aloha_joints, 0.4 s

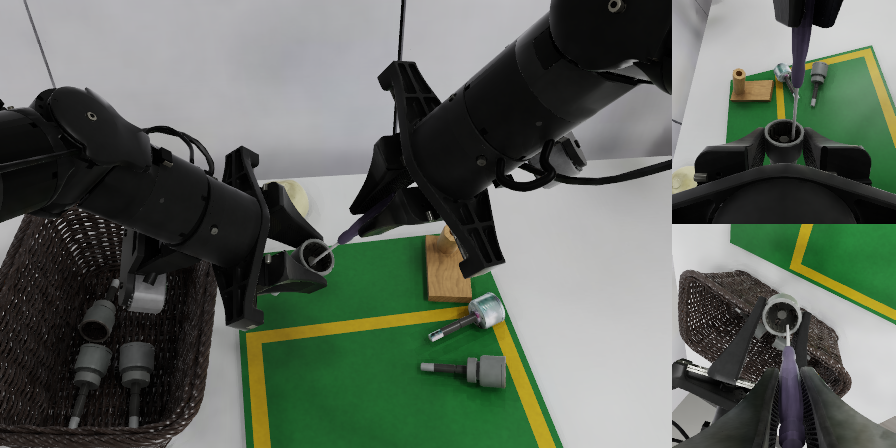R joints 24 92 -78 23 53 82, 344 -85 247, 29 49 -82, -86 -23 -45, 10. L joints -29 113 -86 -51 44 -76, 382 -36 162, 17 -67 -72, -96 5 -28, 32. Camera 5 -9 583, 70 -10 -71, -14 -99 0
[-0.513, 1.977, -1.495, -0.887, 0.768, -1.330, 0.32, 0.421, 1.603, -1.359, 0.408, 0.932, 1.431, 0.10]

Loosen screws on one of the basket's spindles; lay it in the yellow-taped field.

[-0.513, 1.977, -1.495, -0.887, 0.768, -1.330, 0.00, 0.404, 1.595, -1.314, 0.429, 0.894, 1.389, 0.00]
